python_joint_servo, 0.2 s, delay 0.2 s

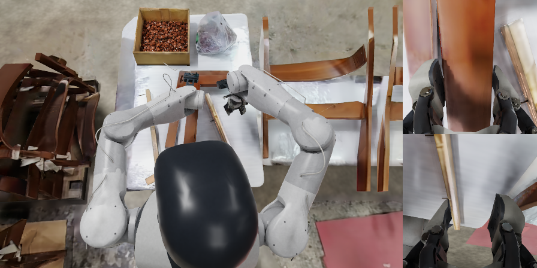R joints 24 -69 -40 -73 37 19 73, 492 -151 157, 0 0 -100, 35 -94 0, 49. L joints 5 -83 18 -61 -29 45 -32, 596 34 74, 50 -2 -87, -4 -100 0, 59. Camera -15 -1 1140, 37 -1 -93, 2 -100 2
right.servo_j([0.422, -1.212, -0.693, -1.280, 0.641, 0.340, 1.272])
right.gripper.move(0.049)
left.servo_j([0.086, -1.455, 0.319, -1.065, -0.504, 0.783, -0.556])
left.gripper.move(0.059)

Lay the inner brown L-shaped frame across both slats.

right.gripper.move(0.050)
left.servo_j([0.047, -1.315, 0.344, -1.311, -0.463, 0.732, -0.529])
left.gripper.move(0.018)
